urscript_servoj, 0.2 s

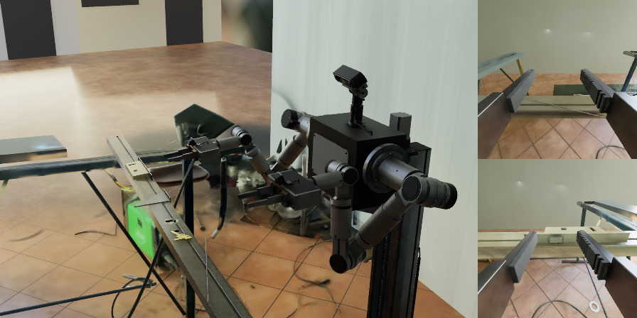R joints 109 -59 -73 -125 32 63 6, 591 -440 1136, 99 0 -11, 0 -100 0, 44. L joints -109 -117 150 -143 63 95 -5, 570 252 1248, 100 1 -7, 0 -100 -1, 54. Torso joints 609. Base. Head -8 36. Camera 1083 1459 1840, -35 -87 -34, -93 38 0
servoj([1.8974, -1.0321, -1.2716, -2.1766, 0.5635, 1.0998, 0.0964]) # right
rq_move(132) # right
servoj([-1.8992, -2.0494, 2.6214, -2.4892, 1.1074, 1.6602, -0.0928]) # left
rq_move(106) # left
set_torso([0.609])
set_base([0.000, 0.000, 0.0000])
set_head([-0.1377, 0.6274])

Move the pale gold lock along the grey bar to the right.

halt
